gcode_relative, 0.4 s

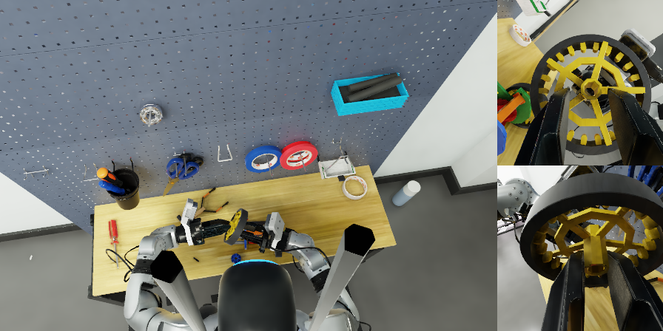R 261 23 213, 31 95 4, 92 -29 -25, 16. L 269 58 222, 18 -98 0, -58 -11 81, 29. Camera 6 17 1128, 43 -3 -90, -4 -100 1

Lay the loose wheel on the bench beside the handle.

T1 G91 G1 X0.0 Y0.0 Z0.0 A0.0 B0.0 C0.0 S0.0
T2 G91 G1 X-0.4 Y-3.1 Z-0.1 A0.2 B0.0 C0.2 S3.6
